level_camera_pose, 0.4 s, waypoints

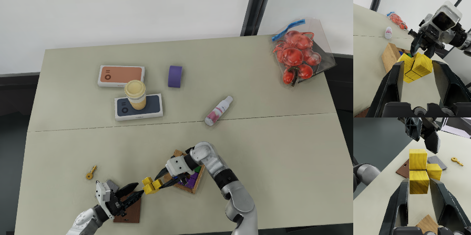R -68 932 222, -82 36 -45, -51 -7 86, 24. L -133 911 200, 81 1 58, 49 -54 -68, 36. Camera 1058, -2 90 43, 100 2 0
R483733305418536455449493586024 L467728300581501558549446432036

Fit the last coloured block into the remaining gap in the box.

R485728306409511461462511592009 L471724300580475554526432431036
